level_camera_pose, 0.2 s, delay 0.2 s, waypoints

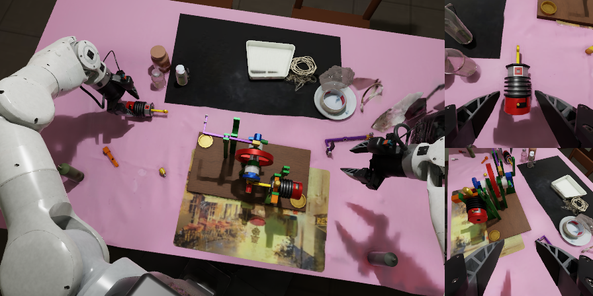R 338 754 223, -48 84 27, 48 -1 88, 56. L -300 911 465, 38 92 -10, -8 -8 -99, 64. Camera 960, 0 95 33, 100 0 0
R585688306452584527548499588056 L425728366538592490492492401064

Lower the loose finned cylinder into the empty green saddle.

R585688306452584526548500588055 L426730366537592490492492401065
